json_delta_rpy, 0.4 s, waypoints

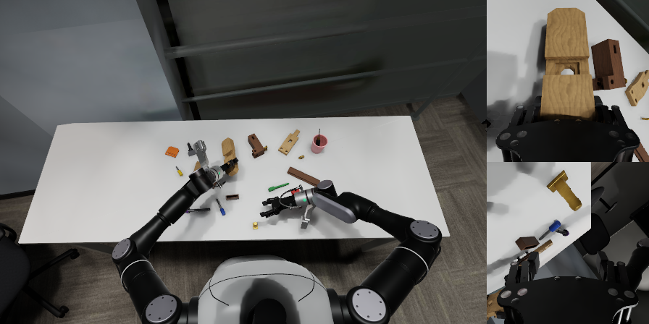R 354 -45 97, -9 91 -41, -77 20 60, 65. L 563 87 87, 59 -36 -72, 23 -79 58, 54. Camera 59 29 1159, 43 0 -90, -5 -100 -2

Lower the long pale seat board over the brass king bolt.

{"right": {"position": {"x": 45.0, "y": -14.7, "z": 29.4}, "rotation": {"roll": 8.7, "pitch": 22.0, "yaw": -10.6}}, "left": {"position": {"x": -72.8, "y": -32.8, "z": 38.0}, "rotation": {"roll": -23.5, "pitch": -1.1, "yaw": -10.1}, "grip": 0.21}}
